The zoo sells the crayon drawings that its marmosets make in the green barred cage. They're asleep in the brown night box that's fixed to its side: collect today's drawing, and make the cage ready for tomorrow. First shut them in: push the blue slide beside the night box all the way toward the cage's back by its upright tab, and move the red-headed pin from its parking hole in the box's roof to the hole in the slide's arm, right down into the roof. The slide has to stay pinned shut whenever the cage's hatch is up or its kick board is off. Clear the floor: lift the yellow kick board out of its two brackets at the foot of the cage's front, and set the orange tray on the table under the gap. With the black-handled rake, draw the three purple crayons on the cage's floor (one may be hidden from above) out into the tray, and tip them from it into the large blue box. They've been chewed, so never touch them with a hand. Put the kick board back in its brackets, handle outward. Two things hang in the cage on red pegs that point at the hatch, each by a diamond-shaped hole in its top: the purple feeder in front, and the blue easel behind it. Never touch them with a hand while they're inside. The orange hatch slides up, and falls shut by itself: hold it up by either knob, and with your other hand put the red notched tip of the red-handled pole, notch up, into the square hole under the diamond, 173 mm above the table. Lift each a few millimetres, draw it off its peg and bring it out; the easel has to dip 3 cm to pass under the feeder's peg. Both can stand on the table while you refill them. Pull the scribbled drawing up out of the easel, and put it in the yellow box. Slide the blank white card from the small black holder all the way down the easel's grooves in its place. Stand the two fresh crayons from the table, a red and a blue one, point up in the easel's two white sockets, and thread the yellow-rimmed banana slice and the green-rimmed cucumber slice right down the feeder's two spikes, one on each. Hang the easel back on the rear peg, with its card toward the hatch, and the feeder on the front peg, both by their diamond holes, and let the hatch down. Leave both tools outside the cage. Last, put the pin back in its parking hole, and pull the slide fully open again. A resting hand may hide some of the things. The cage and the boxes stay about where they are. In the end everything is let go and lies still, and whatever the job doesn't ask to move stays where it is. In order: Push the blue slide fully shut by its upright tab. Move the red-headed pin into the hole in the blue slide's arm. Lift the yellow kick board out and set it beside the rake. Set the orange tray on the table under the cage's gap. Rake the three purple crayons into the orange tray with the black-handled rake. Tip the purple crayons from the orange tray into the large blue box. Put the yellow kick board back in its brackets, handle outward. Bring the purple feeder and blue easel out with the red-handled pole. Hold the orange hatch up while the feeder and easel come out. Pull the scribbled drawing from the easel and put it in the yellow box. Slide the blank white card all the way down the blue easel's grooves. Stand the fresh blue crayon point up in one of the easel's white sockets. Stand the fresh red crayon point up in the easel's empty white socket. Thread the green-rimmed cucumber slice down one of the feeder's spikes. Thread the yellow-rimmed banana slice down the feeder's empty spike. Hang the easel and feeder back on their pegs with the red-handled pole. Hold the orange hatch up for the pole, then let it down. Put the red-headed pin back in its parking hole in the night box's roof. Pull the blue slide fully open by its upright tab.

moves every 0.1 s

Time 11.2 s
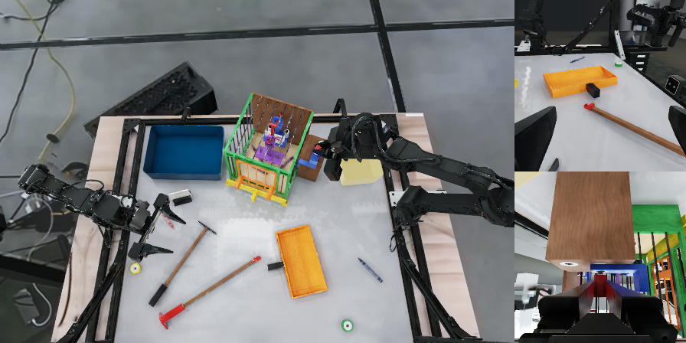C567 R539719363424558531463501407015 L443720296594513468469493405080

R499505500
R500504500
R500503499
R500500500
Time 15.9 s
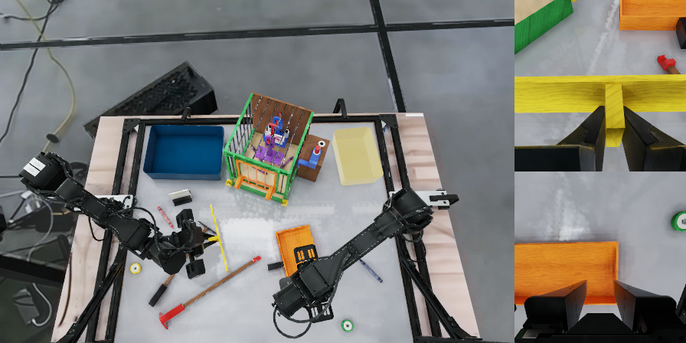C567 R531742266512599504520502402033 L462740296577561518520503402010

R483507472499496491500 L459509460500543501490
R491503486499498495500 L461516462500541501490
R497501495 L462521464500539501490
L476525478500524501490
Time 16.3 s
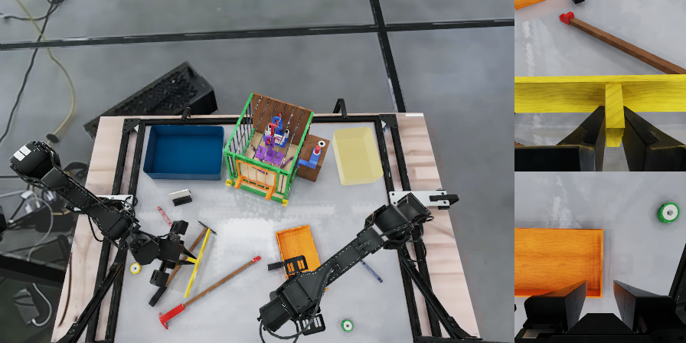C567 R528744260518598504523500403033 L449746284575563479471502404010

L491527491500510500490
L500518499
L500509500
L499505500
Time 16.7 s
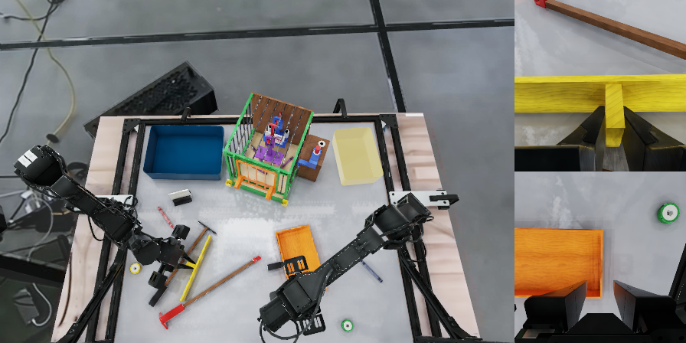C567 R528744260518598504523500403033 L447753281573562472463502407010

L499504500
L500501499500500500520
L499501500500500501520
L499501500500500501517
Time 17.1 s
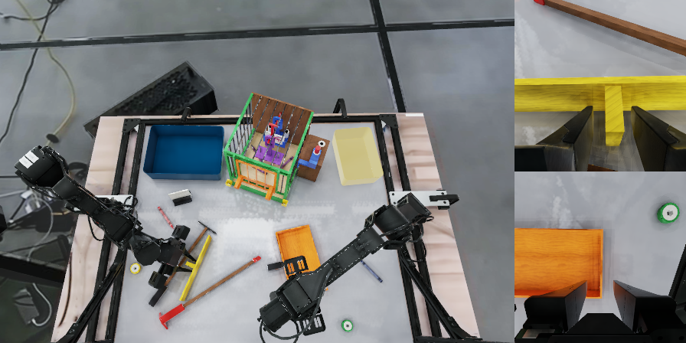C567 R528744260518598504523500403033 L446754281573563472463502407027

hold
hold
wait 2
L494493502
L487489505
